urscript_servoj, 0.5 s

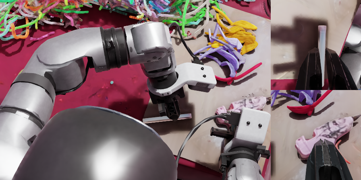R joints 12 -14 1 -41 16 55 0, 244 -161 41, 77 12 -63, 15 -99 0, 0. L joints -75 19 -65 22 -63 78 -29, 205 -41 35, -36 -42 -84, -78 -36 52, 9. Camera 64 -12 775, 21 8 -97, 35 -94 0
servoj([0.2061, -0.2366, 0.0204, -0.7113, 0.2835, 0.9673, -0.0064]) # right
rq_move(255) # right
servoj([-1.3025, 0.3353, -1.1318, 0.3889, -1.0946, 1.3653, -0.5139]) # left
rq_move(227) # left

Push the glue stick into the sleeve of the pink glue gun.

servoj([0.2312, -0.2394, 0.0248, -0.6814, 0.2984, 1.0189, -0.0070]) # right
servoj([-1.2036, 0.2011, -0.8804, 0.5568, -1.2293, 1.4641, -0.1687]) # left
rq_move(255) # left
